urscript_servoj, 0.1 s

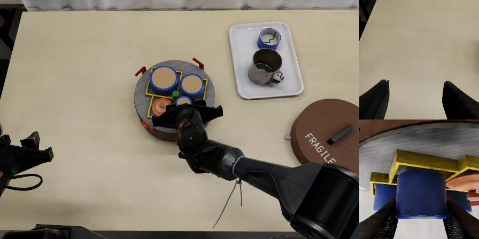R joints 55 106 -60 -78 33 -72, 344 -5 118, 74 15 -66, -19 98 0, 46. L joints 4 35 -35 2 49 -2, 198 321 245, 73 11 -67, 14 -99 -1, 55. Camera 8 -16 849, 37 3 -93, 3 -100 -1
servoj([0.9558, 1.8440, -1.0453, -1.3539, 0.5676, -1.2530]) # right
rq_move(138) # right
servoj([0.0735, 0.6134, -0.6180, 0.0343, 0.8517, -0.0435]) # left
rq_move(114) # left

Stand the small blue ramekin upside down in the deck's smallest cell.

servoj([0.9585, 1.8502, -1.0434, -1.3652, 0.5676, -1.2343]) # right
rq_move(165) # right
rq_move(115) # left
